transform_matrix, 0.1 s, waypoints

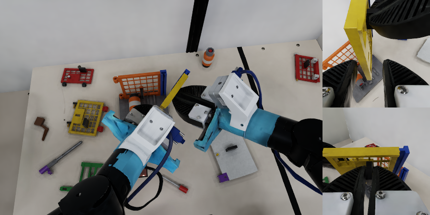R 330 -90 259, 60 72 -35, 76 -65 -1, 8. L 306 -37 224, 71 -42 -56, -64 -72 -27, 32. Camera 119 -21 686, 41 -5 -91, -13 -99 0
right matrix: 0.231 0.764 0.602 0.330 0.260 -0.645 0.719 -0.090 0.938 -0.009 -0.348 0.259; gripper: 0.008
left matrix: 0.294 -0.637 0.713 0.306 -0.553 -0.722 -0.416 -0.037 0.780 -0.272 -0.564 0.224; gripper: 0.032

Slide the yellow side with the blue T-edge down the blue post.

right matrix: 0.226 0.766 0.602 0.330 0.261 -0.643 0.720 -0.089 0.938 -0.006 -0.345 0.259; gripper: 0.000
left matrix: 0.293 -0.629 0.720 0.316 -0.537 -0.731 -0.420 -0.039 0.791 -0.264 -0.552 0.225
